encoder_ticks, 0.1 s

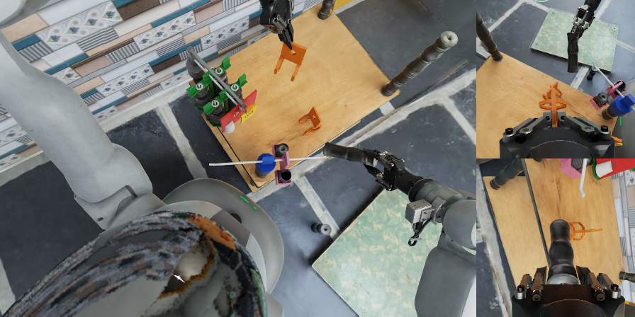R joints -12 30 -4 104 -2 28 -71, 497 -159 521, 26 64 -73, 39 62 68, 47. L joints 79 60 -46 -85 -91 19 70, 495 174 727, 13 -48 -87, -97 -26 -1, 6. Camera 128 8 1257, 16 14 -98, 67 -75 0
1909,2386,1999,3227,2024,2368,1239,47,2947,2725,1530,1085,1017,2265,2845,6

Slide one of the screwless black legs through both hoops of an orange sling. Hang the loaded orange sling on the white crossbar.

1958,2437,2012,3189,2100,2316,1232,1,2947,2726,1530,1085,1017,2265,2846,0
